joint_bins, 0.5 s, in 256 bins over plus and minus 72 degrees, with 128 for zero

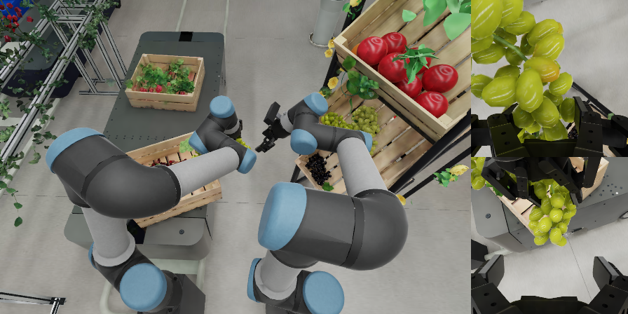R joints -192 -84 113 -118 -57 -81, 528 -89 477, 9 53 -84, 94 -33 -10, 85. L joints -216 -73 109 -142 -90 -104, 569 11 415, 22 -15 -96, 90 -34 26, 42. Camera -87 -17 1312, 54 3 -84, 4 -100 -1

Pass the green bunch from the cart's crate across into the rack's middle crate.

128 129 128 127 128 128 255 128 128 128 128 128 128 9
